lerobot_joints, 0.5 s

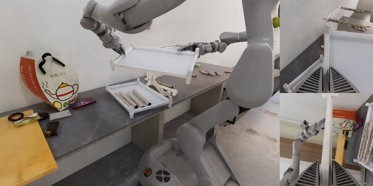R joints -89 -49 2 -100 90 -59 43, 358 -77 333, 26 96 -7, 18 -12 -98, 30. L joints 45 53 20 -88 -27 30 -63, 594 182 331, 34 -74 -58, -89 -46 6, 14. Camera -281 782 503, 70 -59 -39, -65 -76 0
{"right_j1.pos": -89.1, "right_j2.pos": -48.5, "right_j3.pos": 2.0, "right_j4.pos": -99.7, "right_j5.pos": 89.7, "right_j6.pos": -59.4, "right_j7.pos": 43.3, "right_grip.pos": 25, "left_j1.pos": 45.0, "left_j2.pos": 53.2, "left_j3.pos": 20.3, "left_j4.pos": -88.2, "left_j5.pos": -26.8, "left_j6.pos": 29.9, "left_j7.pos": -63.2, "left_grip.pos": 12}

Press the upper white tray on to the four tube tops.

{"right_j1.pos": -89.1, "right_j2.pos": -48.5, "right_j3.pos": 2.0, "right_j4.pos": -99.7, "right_j5.pos": 89.7, "right_j6.pos": -59.4, "right_j7.pos": 43.7, "right_grip.pos": 0, "left_j1.pos": 44.7, "left_j2.pos": 53.1, "left_j3.pos": 20.4, "left_j4.pos": -87.8, "left_j5.pos": -26.6, "left_j6.pos": 29.8, "left_j7.pos": -63.6, "left_grip.pos": 36}
